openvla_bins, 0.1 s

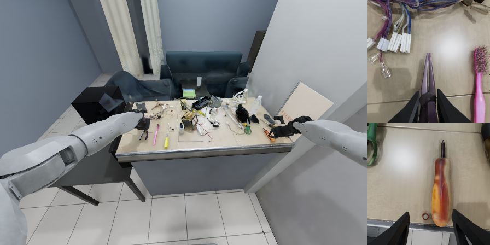R 602 84 836, -10 37 92, 99 -9 14, 51. L -274 38 908, 3 35 93, 100 0 -3, 21. Base. Head -3 45. Camera 704, 0 -71 -70

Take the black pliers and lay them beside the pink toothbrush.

130 127 129 129 131 127 148 127 128 128 128 128 129 1 128 128 128 128 128
